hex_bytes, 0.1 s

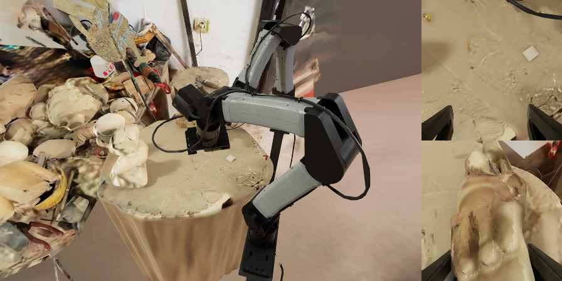R -23 630 906, -66 62 42, 51 -5 86, 58. L -8 516 631, -3 85 53, 99 -6 16, 68. Camera 662, 0 61 79, 100 -1 0

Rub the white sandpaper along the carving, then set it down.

8067F47D088B80C7ABD2181C82E8697AD81D88964F
